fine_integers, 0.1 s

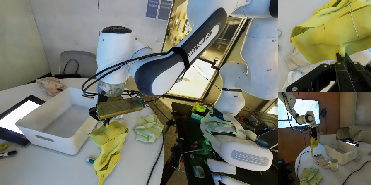R 584 245 276, 12 -4 -99, 77 63 6, 9. Camera 450 553 637, 6 -85 -53, -98 -15 14
58400,24477,27620,12971,27228,154,871

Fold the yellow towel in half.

55538,25432,24541,13014,27087,290,5
